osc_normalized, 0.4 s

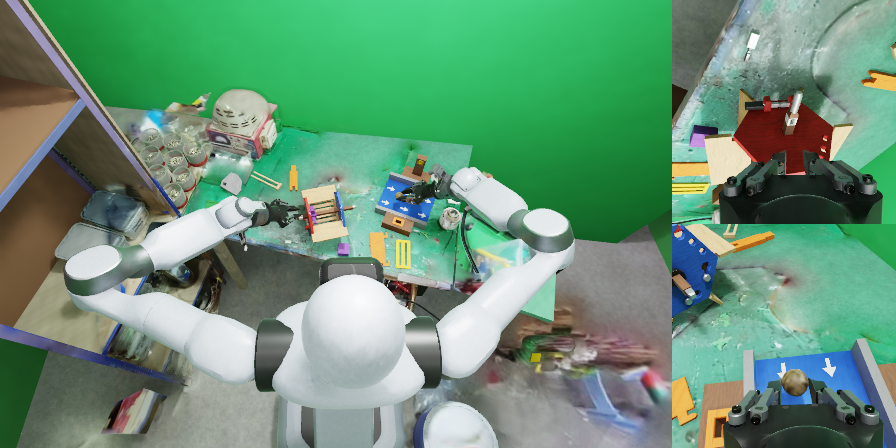R 625 -236 72, 36 56 -75, 86 -52 2, 31. L 514 131 152, 45 -53 -72, 88 41 25, 19. Camera -128 30 1247, 48 -2 -88, -2 -100 1

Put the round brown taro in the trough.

[-0.141, 0.353, 0.407, 0.138, -0.272, -0.180, 0.61, 0.000, 0.000, 0.000, 0.000, 0.000, 0.000, 0.56]
